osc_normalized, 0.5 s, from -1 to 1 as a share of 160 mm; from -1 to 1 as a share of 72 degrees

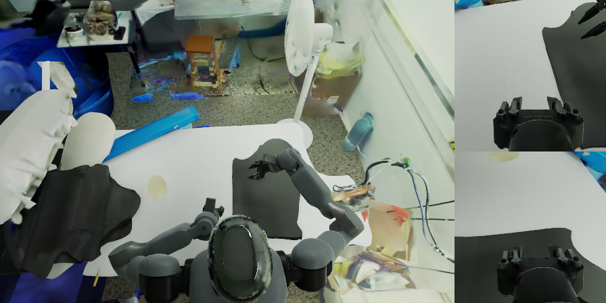R 532 -130 108, 23 55 -80, 97 -23 11, 53. L 362 59 120, 55 -12 -83, -24 -97 -1, 51. Camera -104 29 1412, 51 -3 -86, -8 -100 -1

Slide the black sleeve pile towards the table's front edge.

[0.507, 0.320, -0.320, -0.074, 0.023, 0.220, 0.30, -0.136, -0.486, -0.336, 0.023, 0.048, 0.013, 0.29]
